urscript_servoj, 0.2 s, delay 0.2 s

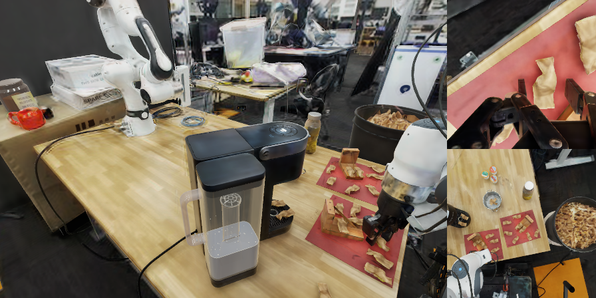R joints 4 23 -1 -163 -5 187 29, 330 22 15, 1 0 -100, 39 92 0, 48. Camera 264 598 542, 69 -52 -50, -61 -79 -2
servoj([0.0621, 0.3936, -0.0185, -2.8486, -0.0835, 3.2603, 0.5113])
rq_move(116)

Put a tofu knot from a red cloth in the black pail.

servoj([0.0489, 0.3666, -0.0103, -2.8573, -0.0912, 3.2300, 0.5048])
rq_move(241)
